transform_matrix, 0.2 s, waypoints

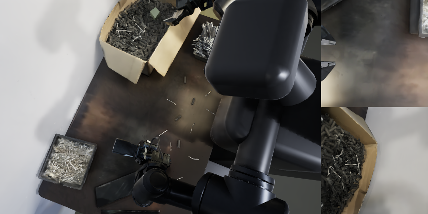R 354 -334 267, 78 20 -59, 27 -96 2, 107. L 253 186 86, 34 -6 -94, 6 -99 9, 28. Camera 162 197 953, 9 -23 -97, -93 -36 0
right matrix: 0.561 0.267 0.784 0.354 0.176 -0.963 0.203 -0.334 0.809 0.024 -0.587 0.267; gripper: 0.107
left matrix: 0.938 0.059 0.342 0.253 0.086 -0.994 -0.064 0.186 0.336 0.090 -0.938 0.086; gripper: 0.028

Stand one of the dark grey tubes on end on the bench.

left matrix: 0.963 0.114 0.244 0.244 0.135 -0.988 -0.073 0.170 0.233 0.103 -0.967 0.074; gripper: 0.027
